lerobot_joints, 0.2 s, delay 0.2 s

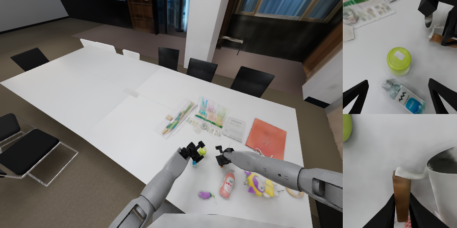R joints -35 -49 87 76 -93 -37 -27, 433 -317 57, 6 -3 -100, 20 -98 4, 20. L joints 6 6 -38 -73 -10 26 26, 487 -138 135, 35 -61 -71, -87 -50 1, 89. Torso joints -30. Base. Camera 156 59 1007, 63 1 -78, 1 -100 -1
{"right_j1.pos": -35.4, "right_j2.pos": -49.2, "right_j3.pos": 86.8, "right_j4.pos": 76.3, "right_j5.pos": -93.2, "right_j6.pos": -36.8, "right_j7.pos": -26.8, "right_grip.pos": 22, "left_j1.pos": 5.9, "left_j2.pos": 6.2, "left_j3.pos": -38.5, "left_j4.pos": -73.4, "left_j5.pos": -10.1, "left_j6.pos": 25.8, "left_j7.pos": 26.1, "left_grip.pos": 99, "t1.pos": -30.0, "forward.pos": 0.0, "left.pos": 0.0, "turn_left.pos": 0.0}

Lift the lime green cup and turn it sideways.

{"right_j1.pos": -35.6, "right_j2.pos": -49.2, "right_j3.pos": 87.2, "right_j4.pos": 76.5, "right_j5.pos": -93.6, "right_j6.pos": -35.5, "right_j7.pos": -27.2, "right_grip.pos": 0, "left_j1.pos": 6.0, "left_j2.pos": 6.0, "left_j3.pos": -38.5, "left_j4.pos": -72.9, "left_j5.pos": -10.1, "left_j6.pos": 25.5, "left_j7.pos": 26.1, "left_grip.pos": 98, "t1.pos": -30.0, "forward.pos": 0.0, "left.pos": 0.0, "turn_left.pos": 0.0}
